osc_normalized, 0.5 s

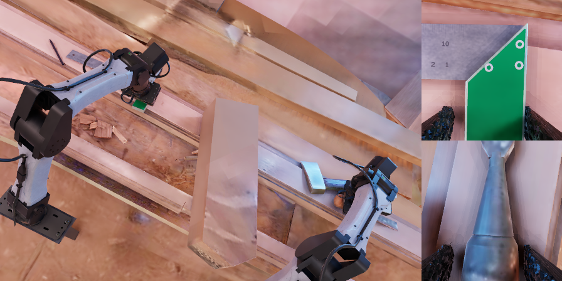R 446 -553 139, 8 -51 -86, -99 -14 -1, 57. L 454 224 107, 30 1 -95, 10 -99 2, 56. Camera -1 -4 932, 46 -4 -89, 41 -88 25

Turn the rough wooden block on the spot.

[-0.125, 0.087, 0.338, 0.003, -0.077, 0.186, -0.23, 0.026, -0.161, 0.279, -0.157, -0.247, -0.211, -0.20]
